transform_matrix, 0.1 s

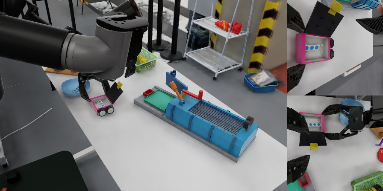R 438 -5 135, 2 42 -91, 100 -5 0, 51. L 357 52 17, -3 -82 -57, -100 4 0, 72. Camera 63 -853 722, 40 70 -59, 87 -50 0
right matrix: 0.039 0.999 0.023 0.438 0.905 -0.045 0.423 -0.005 0.424 0.004 -0.906 0.135; gripper: 0.051
left matrix: -0.025 -0.999 -0.033 0.357 -0.573 0.041 -0.818 0.052 0.819 -0.001 -0.574 0.017; gripper: 0.072

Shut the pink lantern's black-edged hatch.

right matrix: 0.042 0.999 0.019 0.439 0.905 -0.046 0.423 0.003 0.423 -0.001 -0.906 0.104; gripper: 0.050
left matrix: -0.024 -0.999 -0.033 0.357 -0.574 0.041 -0.818 0.052 0.818 -0.001 -0.575 0.017; gripper: 0.031
